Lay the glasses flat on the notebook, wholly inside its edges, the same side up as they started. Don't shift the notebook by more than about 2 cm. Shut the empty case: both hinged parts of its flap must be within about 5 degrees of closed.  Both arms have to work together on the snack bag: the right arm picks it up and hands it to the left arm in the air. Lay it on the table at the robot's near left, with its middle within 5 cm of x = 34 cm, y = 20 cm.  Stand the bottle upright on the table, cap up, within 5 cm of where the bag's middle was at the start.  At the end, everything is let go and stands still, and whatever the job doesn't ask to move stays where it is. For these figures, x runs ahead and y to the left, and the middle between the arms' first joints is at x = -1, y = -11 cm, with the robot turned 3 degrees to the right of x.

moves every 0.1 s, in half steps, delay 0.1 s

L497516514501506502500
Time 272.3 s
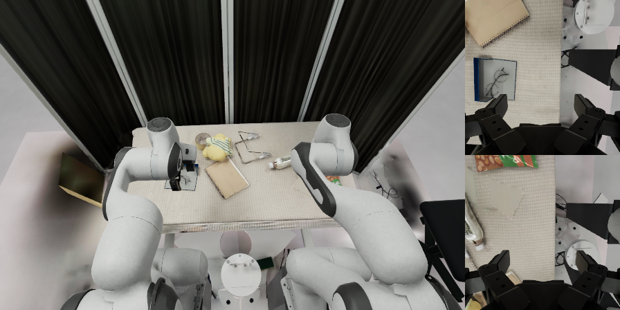C555 R575723374499600498500498400085e573638257 L448724375501600500502500400085e448638257

L494534526501512502500
L489562548500518504494
L486572560500522506494
L485580569502526506491
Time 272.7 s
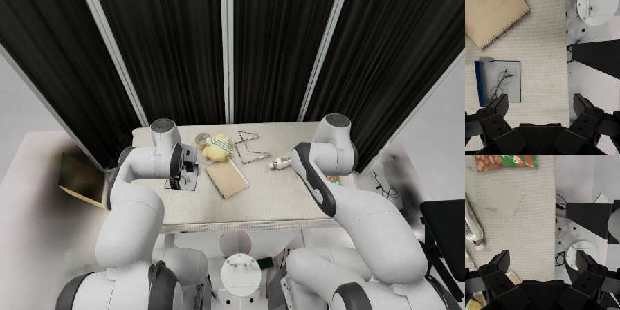C555 R575723374499600498500498400085e573638257 L446733381498600501491501400081e447635266

L484584571502530506495
L481588575503530507492
L482588577503528507495
L484586576500528506492
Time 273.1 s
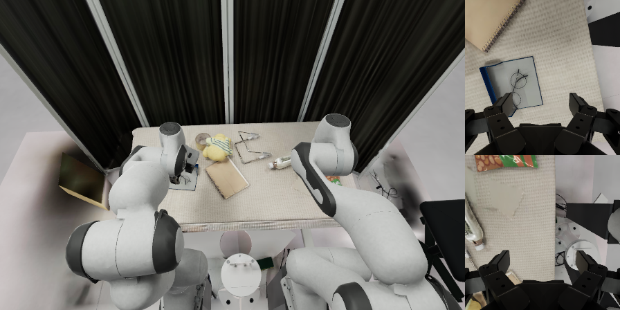C555 R575723374499600498500498400085e573638257 L443751396494600503470501405071e447631290

L482584572500530506495
L484576567502526506494
L486568560502522506500
L488548544502516506500
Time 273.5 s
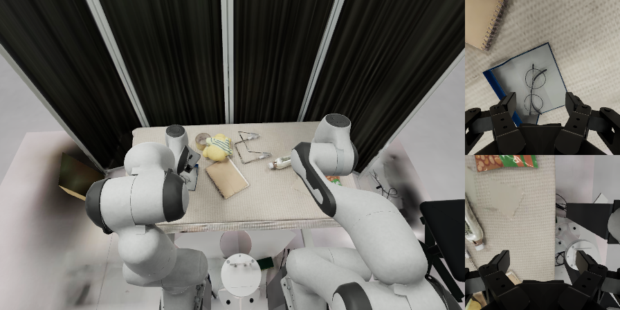C555 R575723374499600498500498400085e573638257 L440769410490599506451500413063e447633315

L490536534502512504500
L495516515501506502500
L497504503
hold
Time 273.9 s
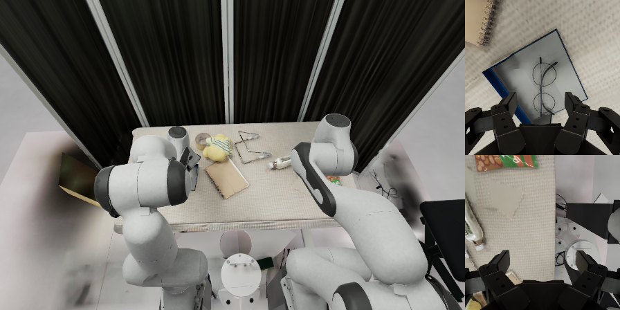C555 R575723374499600498500498400085e573638257 L438775416489599507444500417062e447637324

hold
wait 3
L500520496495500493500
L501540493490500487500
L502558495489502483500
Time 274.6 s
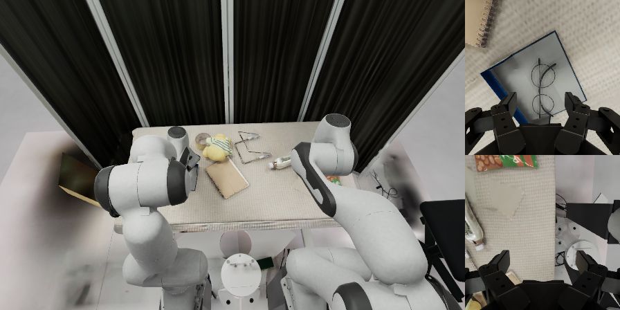C555 R575723374499600498500498400085e573638257 L438777414491599505445499417062e447637325

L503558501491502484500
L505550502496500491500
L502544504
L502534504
